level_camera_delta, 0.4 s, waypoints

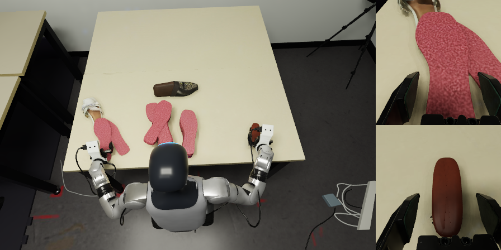R 327 967 439, 9 58 81, 99 1 -11, 69. L -432 1001 408, -14 41 90, 99 0 16, 71. Camera 1031, -1 89 46, 100 1 0

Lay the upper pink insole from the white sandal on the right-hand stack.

R499530500500499500499 L500521499499501500499
